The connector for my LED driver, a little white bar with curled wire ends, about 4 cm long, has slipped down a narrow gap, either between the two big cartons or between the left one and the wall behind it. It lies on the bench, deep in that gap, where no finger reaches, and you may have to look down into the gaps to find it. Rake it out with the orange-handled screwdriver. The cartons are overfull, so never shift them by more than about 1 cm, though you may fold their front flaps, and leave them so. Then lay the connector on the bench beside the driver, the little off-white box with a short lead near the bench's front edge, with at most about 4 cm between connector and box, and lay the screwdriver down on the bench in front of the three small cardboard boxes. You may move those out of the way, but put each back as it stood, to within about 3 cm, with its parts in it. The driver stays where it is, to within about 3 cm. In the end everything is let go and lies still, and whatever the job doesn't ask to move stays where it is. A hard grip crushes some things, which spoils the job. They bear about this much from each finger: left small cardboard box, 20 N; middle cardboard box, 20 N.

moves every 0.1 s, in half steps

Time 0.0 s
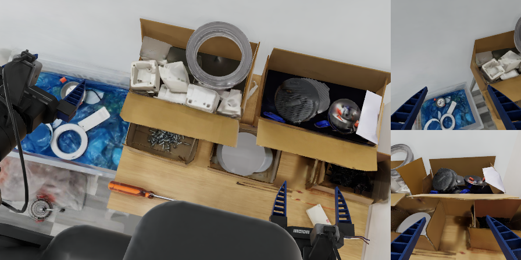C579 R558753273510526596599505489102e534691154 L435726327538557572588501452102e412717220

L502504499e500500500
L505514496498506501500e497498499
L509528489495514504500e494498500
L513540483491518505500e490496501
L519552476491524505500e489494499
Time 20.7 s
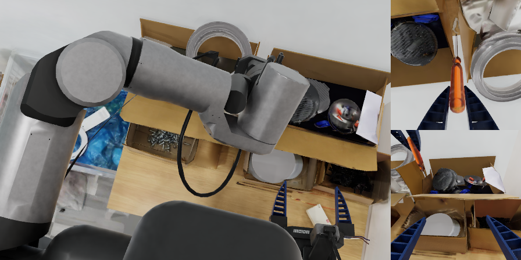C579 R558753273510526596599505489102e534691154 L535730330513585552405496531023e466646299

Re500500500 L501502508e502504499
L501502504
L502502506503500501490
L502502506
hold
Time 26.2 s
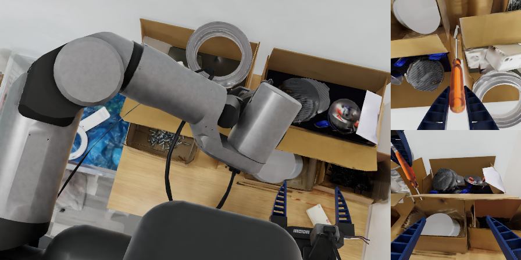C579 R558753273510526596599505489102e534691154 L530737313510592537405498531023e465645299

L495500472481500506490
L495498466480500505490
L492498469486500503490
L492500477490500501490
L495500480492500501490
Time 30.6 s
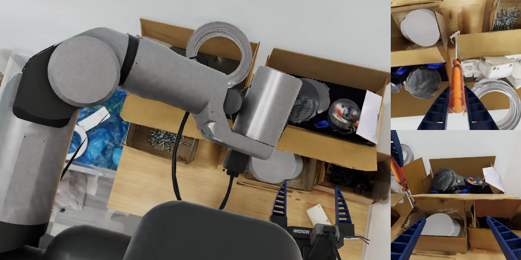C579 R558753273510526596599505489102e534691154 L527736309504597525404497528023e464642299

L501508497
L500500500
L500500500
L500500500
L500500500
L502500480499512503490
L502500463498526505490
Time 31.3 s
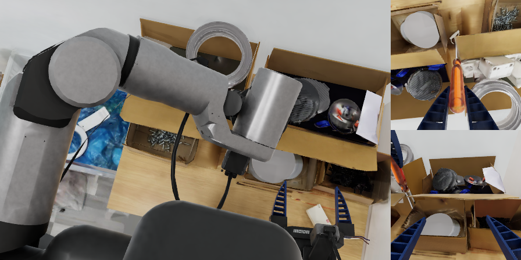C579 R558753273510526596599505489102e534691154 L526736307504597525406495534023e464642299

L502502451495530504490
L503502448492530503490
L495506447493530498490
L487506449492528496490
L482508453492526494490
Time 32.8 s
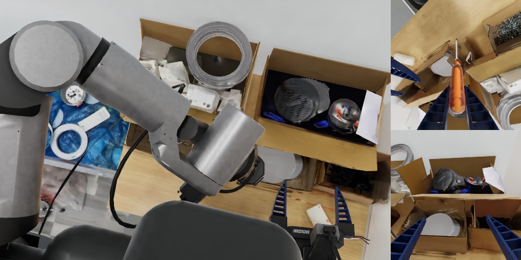C579 R558753273510526596599505489102e534691154 L521738286518598512430504572023e454642302

L495504485497506497490
L495502487
L495504491
L496504495
L496502495
L496502495
L500500500
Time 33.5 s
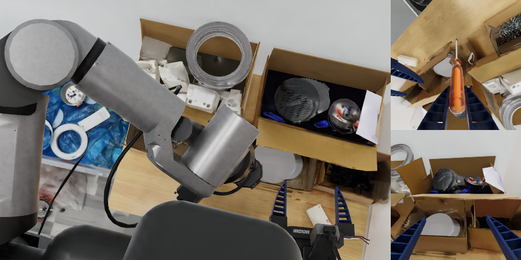C579 R558753273510526596599505489102e534691154 L521738284520597510432506574023e453642302

hold
hold
hold
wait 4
L517482524501494502490
L534464550500488506490
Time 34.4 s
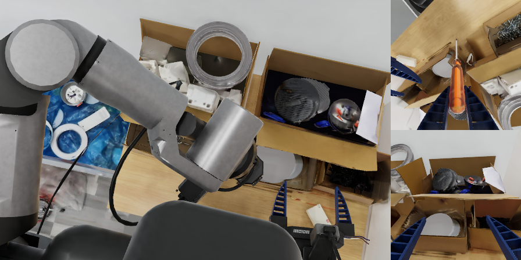C579 R558753273510526596599505489102e534691154 L522736287517598509430505571023e453642302

L538462563501488504490
L531474559500488500490
L519482557500490500490
L521482556500490500490
L521488561500490500490e505520502
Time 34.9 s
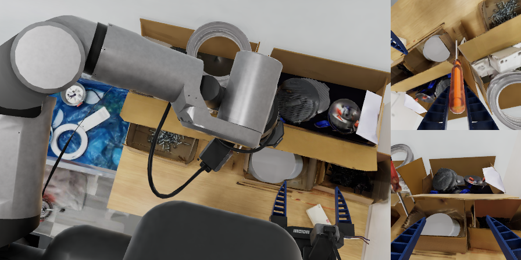C579 R558753273510526596599505489102e534691154 L528731302514598510424504565023e456641301

L521494567500492500490e508526504
L518498570500492500490
L517498568500492500490
L511522539
L505548509
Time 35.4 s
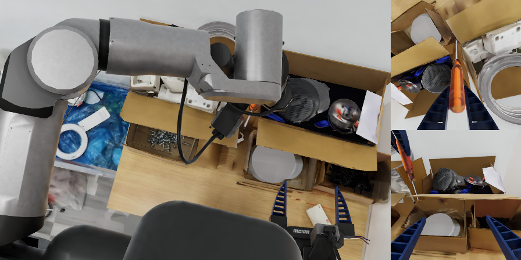C579 R558753273510526596599505489102e534691154 L532733316514598511420505560023e459647302

L498540494
L496518499
L501504504
L501504504
L499504498503500503490
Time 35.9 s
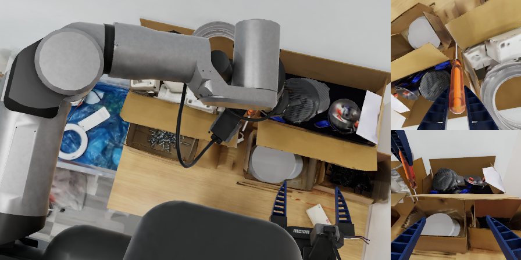C579 R558753273510526596599505489102e534691154 L531738315513599510420504560023e460649302

L499502490503500508490
L500500487503500509490
L500500487503500509490
L496498489504500507490
L492498488
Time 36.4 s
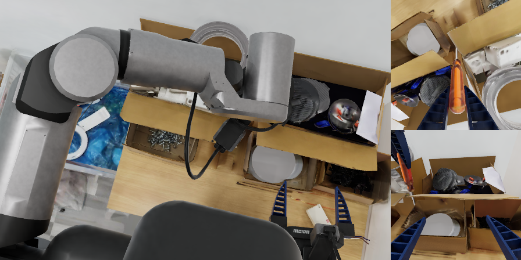C579 R558753273510526596599505489102e534691154 L531738311507599512420498560023e463649300

L490498489
L490498491
L490498491
L490498491
L495498498
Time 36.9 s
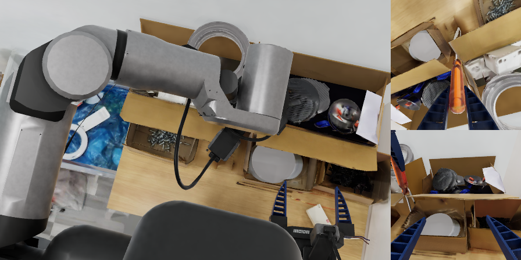C579 R558753273510526596599505489102e534691154 L528738307506599512420498560023e462648301

L497498499501502502490
L499500496
L500498494
L501498491503500501490
L501498491
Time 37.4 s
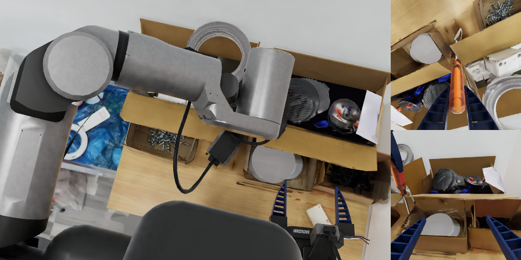C579 R558753273510526596599505489102e534691154 L528738305505599512420497560023e462647300

L500500494
hold
hold
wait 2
L502498512500516500490
L506498523497532497490
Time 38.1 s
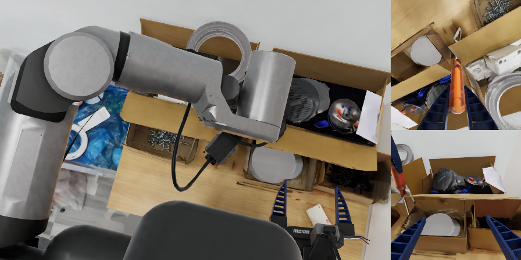C579 R558753273510526596599505489102e534691154 L528738305505599513424496565023e462647300

L509498520494532500490
L511500513494530502490
L515500506495534504490
L515500507495534504490
L515502501495532504490
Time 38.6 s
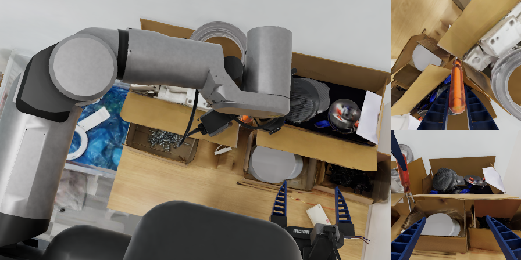C579 R558753273510526596599505489102e534691154 L530739309505600506452497588023e464650300

L514504497494532506490
L511504494492534507490
Re500500500 L509500497495518504490e515510493
Re500500500 L506498498e502510499
L507500496496516501490
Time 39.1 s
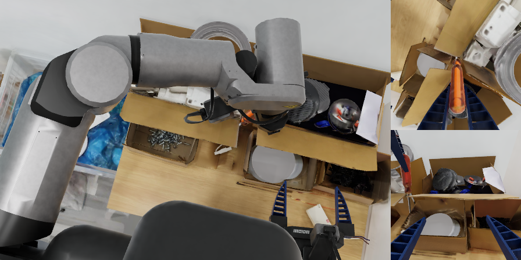C579 R558753273510526596599505489102e534691154 L532739309501600501471499596023e468653299

L503502490496516501490
L501500485
L498498482
L496498482
L497498484500502500490e500476500
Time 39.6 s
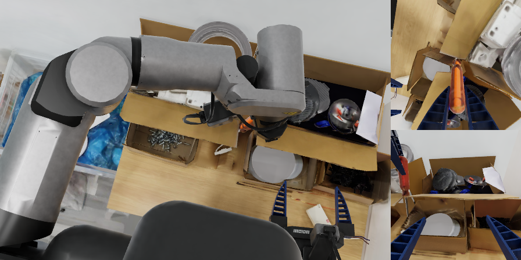C579 R558753273510526596599505489102e534691154 L532740305501600500475501597023e468654299

L497498486e501474497
Re500500500 L496498495e498492501
L499498490500502500490
L502498482
L503498478501504497490
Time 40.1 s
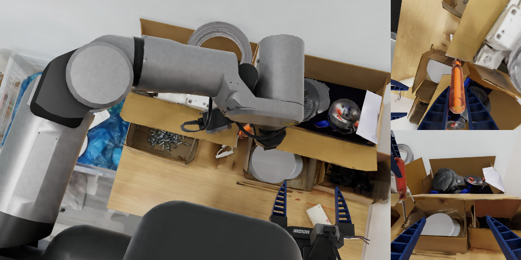C579 R558753273510526596599505489102e534691154 L531740301500600500477500597023e468651298

Re500500500 L502498487e496498501
L501498485
L501498483500502500490
L503498478
L501498478499502498490
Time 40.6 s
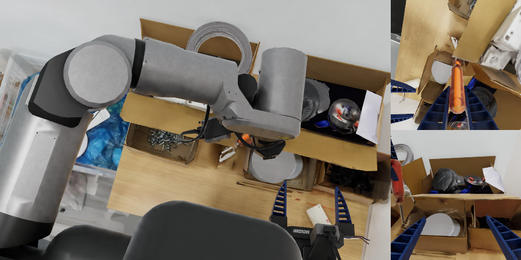C579 R558753273510526596599505489102e534691154 L531740297501600501479500598023e467650299

L500496481
L497496484501502497490
L498496488e497482499
L497498492e501482497
L496498495
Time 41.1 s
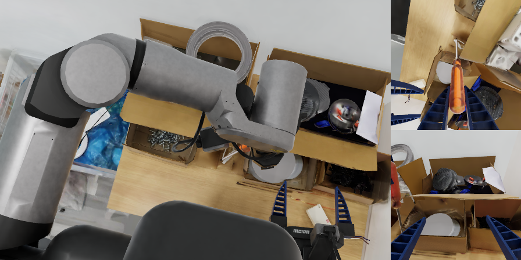C579 R558753273510526596599505489102e534691154 L530740293502600501480499598023e467648298

L497498492502502499490
L499498490
L498498494
hold
hold
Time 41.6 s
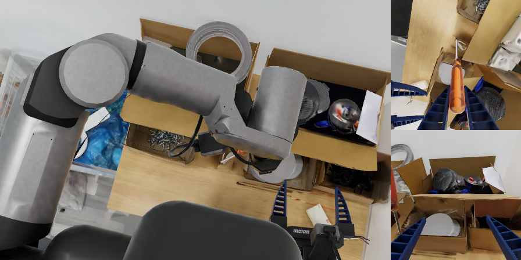C579 R558753273510526596599505489102e534691154 L530740291502600502481499598023e466647299

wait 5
L503482509497500497490
L507464521496498493490
L514460540493498492490
L519466550493500492490
L514484554492496490490
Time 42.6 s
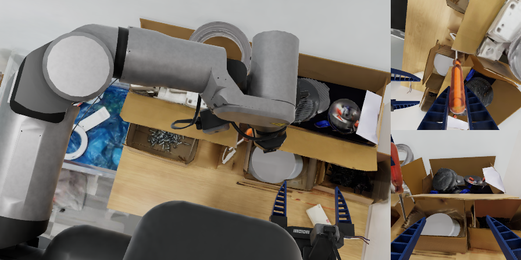C579 R558753273510526596599505489102e534691154 L532732300508600498481504598023e463646300

L507500551494498487490
L497522528495498491490
L492538507496498493490
L492530496
L490516497
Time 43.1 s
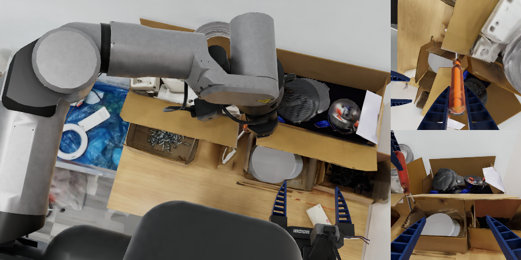C579 R558753273510526596599505489102e534691154 L531737305515599495481508598023e458651302

L499506498
L499506498
L498506488
L497504480501500504490
L496504476
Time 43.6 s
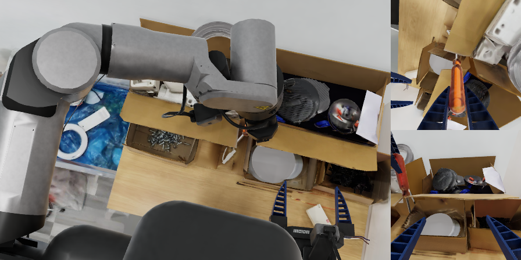C579 R558753273510526596599505489102e534691154 L531738303514599495480508598023e458651302

L498502475502502506490
L497504473
L497502473502502506490
L496502476
L499502477501502504490
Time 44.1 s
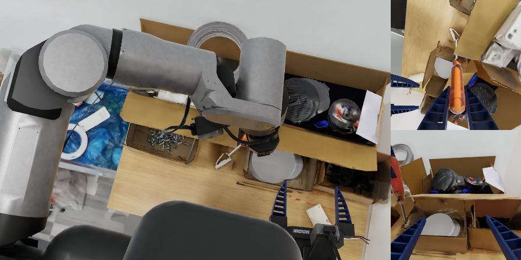C579 R558753273510526596599505489102e534691154 L530739297510599496480506598023e461649301

L497502480501500504490
L499502477502500506490
L497502480
L498502482501502504490
L497502486
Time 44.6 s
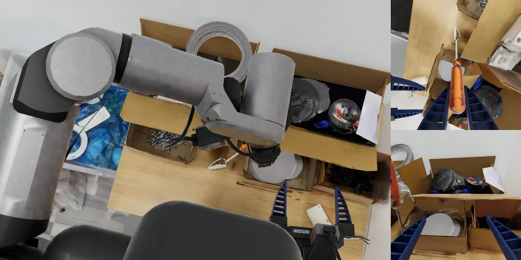C579 R558753273510526596599505489102e534691154 L530739293507600498480504598023e463648300

L499502490
L499502492
L499502490503502501490
L498502488
L499502485501502504490
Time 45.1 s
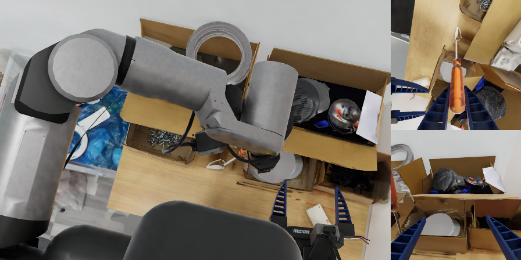C579 R558753273510526596599505489102e534691154 L529739291506600499480502598023e464647300

L499502492
hold
hold
hold
L477482500501498489490
L456462500503498478490
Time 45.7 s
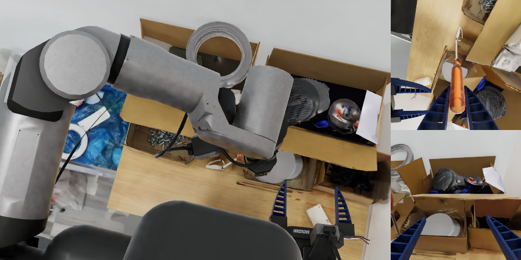C579 R558753273510526596599505489102e534691154 L527737290510599500480502598023e460646301

L444470504511500475490
L449488498516502478490
L451498493514504485490
L469498496509502490490
L481508500504500492490e464516506
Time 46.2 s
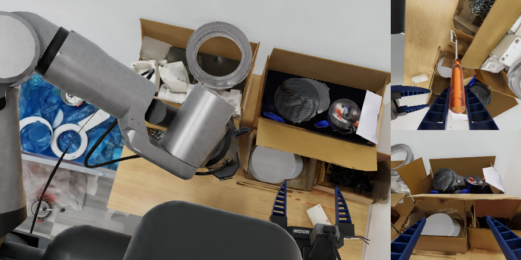C579 R558753273510526596599505489102e534691154 L516734290525596510480495598023e442640304

L485516501499502492490e464524506
L487514498498500494490
L494510500
L497512499
L506508498492500501490
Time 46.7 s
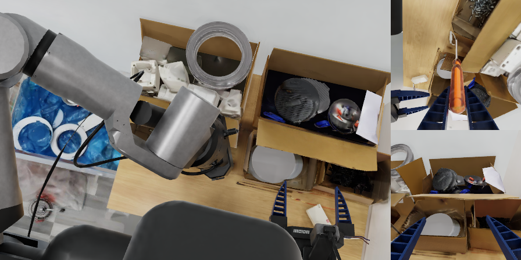C579 R558753273510526596599505489102e534691154 L514737290528596509480497598023e438644304

L509504495486500503490
L511500496488500502490
L511502494488500502490
L513502494486500503490
L511502494486500503490
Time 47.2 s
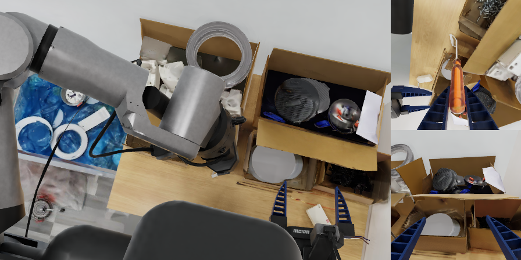C579 R558753273510526596599505489102e534691154 L516738290525597498480507598023e439645305

L506500494492500501490
L503500497
L503500497
L503500497
L502500495
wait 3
L504492507508500497490
L509486514513500495490
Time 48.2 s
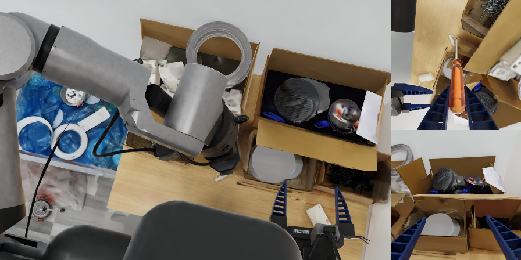C579 R558753273510526596599505489102e534691154 L518737290526596499480507598023e440645305

L518494509509502497490
L525506500
L518508498496500501490
L508504504492500503490
L507502502491500503490
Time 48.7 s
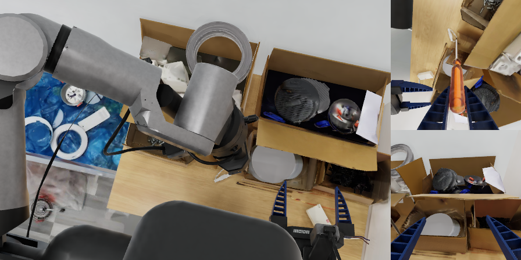C579 R558753273510526596599505489102e534691154 L521738290526596498481507598023e443646305

L510502499488500502490
L502502489492500501490
L494502483
L492500475498500501490
L491500480
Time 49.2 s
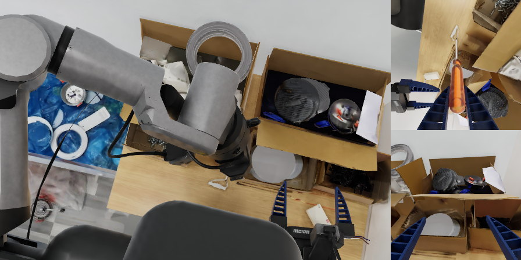C579 R558753273510526596599505489102e534691154 L522738285525596491481514597023e443647305

L493500492
L493500492498500501490e496508501
L494500489e496510501
L495500487
L496500495
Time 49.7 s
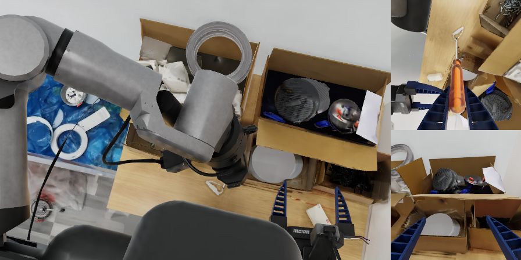C579 R558753273510526596599505489102e534691154 L520738282525596490481515597023e443648305

L497500497
L496500495498500501490
L496500493
L496500493
L496500493
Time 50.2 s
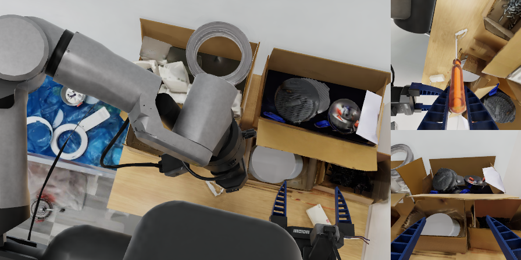C579 R558753273510526596599505489102e534691154 L520738280525596489481516597023e443649305

hold
hold
hold
hold
hold
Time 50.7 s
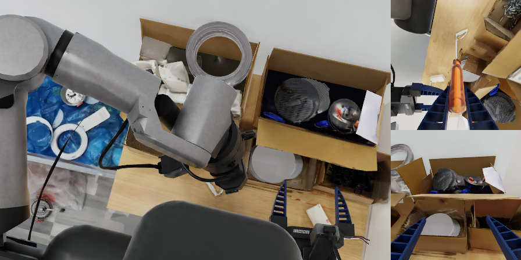C579 R558753273510526596599505489102e534691154 L519738279525596489481516597023e442647305

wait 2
L504456505504502499490
L510412509507506496490
L526388514513510494490
L529390518513510495490
L540402518515510493490e516466490
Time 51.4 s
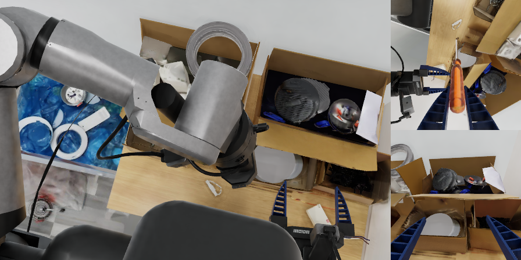C579 R558753273510526596599505489102e534691154 L523717282526596495488508599023e443637303

L548414522515508493490e523478492
L556458515513510495490
L563496510513510495490
L537540496518510496490
L512562485522510497490
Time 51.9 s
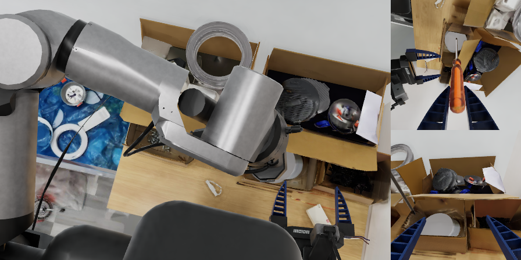C579 R558753273510526596599505489102e534691154 L535714286532595508495494600023e451636301

L496554482516508499490
L487544481518510498490
L478544480524510496490
L464532481513508500490e494518506
L456512496e470516510
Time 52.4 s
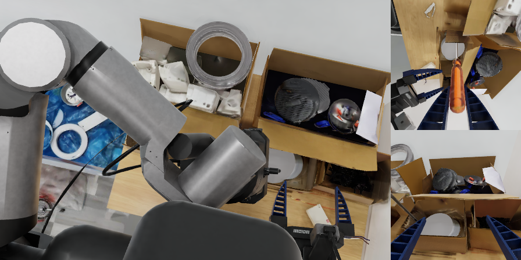C579 R558753273510526596599505489102e534691154 L529724282534592519501479598023e453638302

L458500508
L458498508
L457500510
L456502509
L472502505
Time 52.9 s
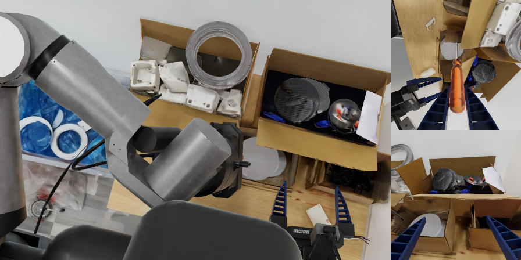C579 R558753273510526596599505489102e534691154 L519723284534592519501479598023e442638303

L476502504
L474500505
L472502505
L484502503e484510503
L486502503e486512503
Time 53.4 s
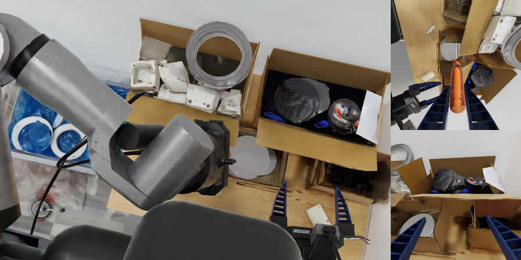C579 R558753273510526596599505489102e534691154 L514724285534592519501480598023e436638303

L488500502
L489498504
L489498504
L490500501
L490500501
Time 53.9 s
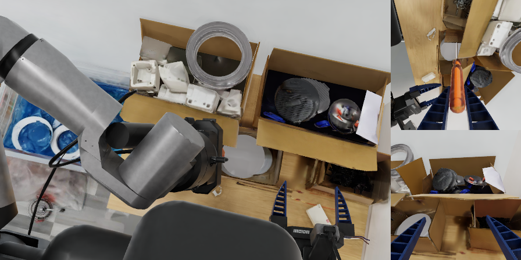C579 R558753273510526596599505489102e534691154 L511723285534592519501480598023e433639303

L490500501
L492500503
L496502501
hold
hold
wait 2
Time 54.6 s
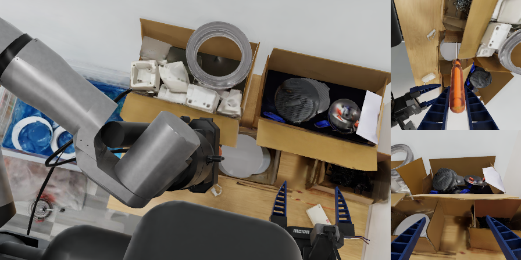C579 R558753273510526596599505489102e534691154 L510723286534592519501480598023e431639303

L500474506489496499490
L500448513476490498490
L505428526473476494490
L503426527475470494490
L500438523475468496490
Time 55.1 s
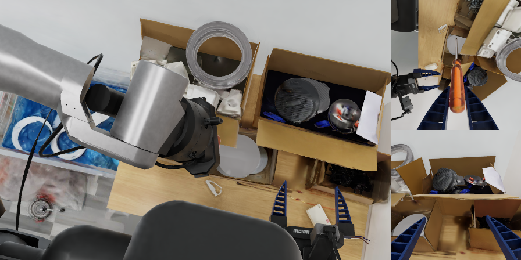C579 R558753273510526596599505489102e534691154 L509711289534594504485501599023e422634300

L494450519476468498490
L491474511477468500490
L491494505479468501490e484516501
L487506500479466501490e486520503
L489506498479466501490
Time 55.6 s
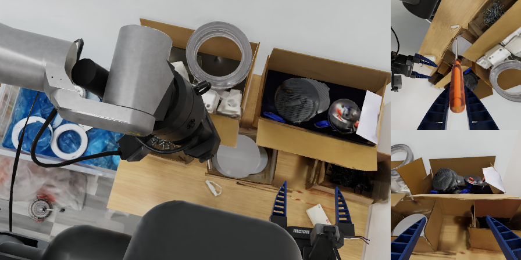C579 R558753273510526596599505489102e534691154 L506707291533594495456520588023e417635299

L489508498480466503490
L489512498482466502490
L485518494482464502490
L487522492482464502490
L487526492482466502490
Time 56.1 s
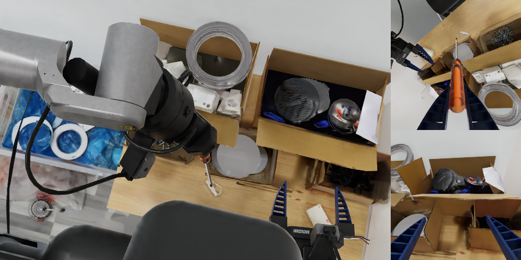C579 R558753273510526596599505489102e534691154 L503711289534594491433531567023e414637299

L487528492482466504490
L484528491482464504490
L486526490484464501490e480524498
L486526490484464501490e480526498
L488526489484466501490
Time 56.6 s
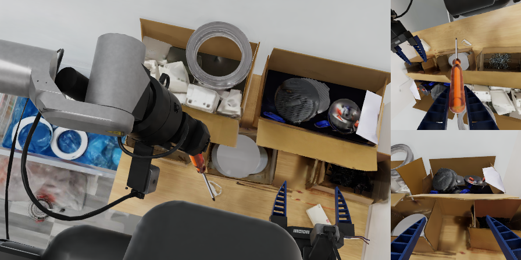C579 R558753273510526596599505489102e534691154 L499718287536593487413538532023e409641298

L488526489484466501490
L485530488482464502490
L485530486482464502490
L485532486484466501490
L484534484484466501490
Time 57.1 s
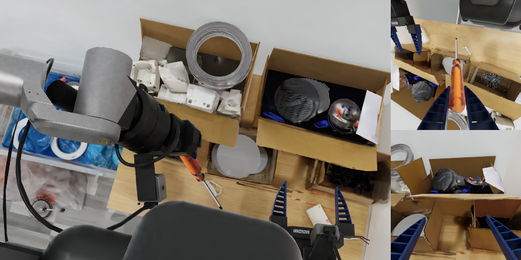C579 R558753273510526596599505489102e534691154 L496726284539591485408539496023e405645296

L484534484482466502490
L484536484480466498490
L484540484480466496490e467536484
L479544482477466495490e463540479
L483542481477468493490
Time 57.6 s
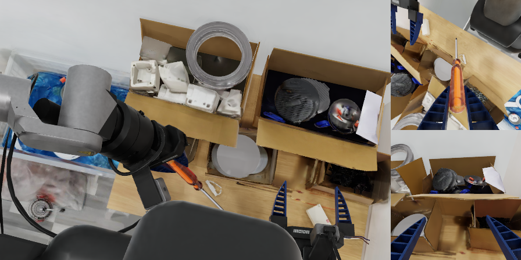C579 R558753273510526596599505489102e534691154 L492736280547587482416538462023e398652292

L481546481476468491490
L481548481476468491490
L477550482474468492490
L480550484473470490490
L478550484474470492490
